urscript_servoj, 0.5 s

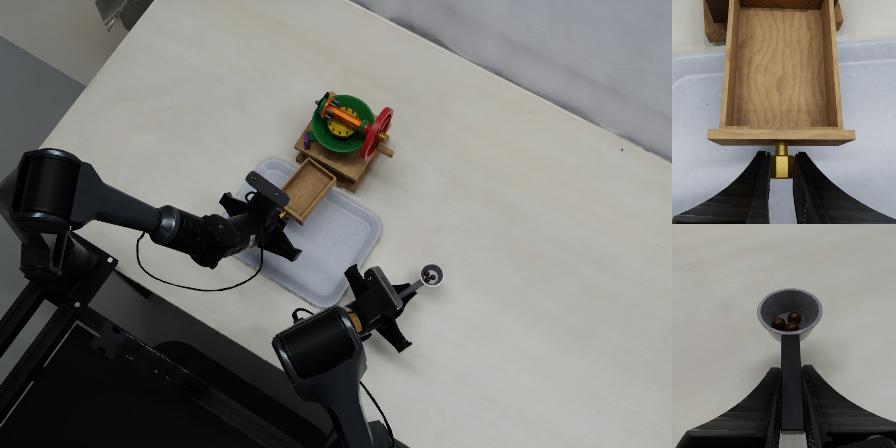R joints 60 111 -21 87 -59 -6, 272 -223 55, 79 -35 -51, -41 -91 -1, 10. L joints -63 104 -49 60 32 -105, 261 33 71, 56 -7 -83, -13 -99 0, 14. Camera -31 -272 1307, 26 17 -95, 54 -84 0
servoj([1.0506, 1.9448, -0.3636, 1.5201, -1.0268, -0.1004]) # right
rq_move(228) # right
servoj([-1.1022, 1.8193, -0.8469, 1.0497, 0.5585, -1.8374]) # left
rq_move(220) # left

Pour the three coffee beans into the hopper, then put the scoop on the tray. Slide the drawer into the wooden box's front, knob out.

rq_move(254) # right
servoj([-1.0990, 1.8415, -0.8440, 1.0842, 0.5521, -1.8710]) # left
rq_move(255) # left
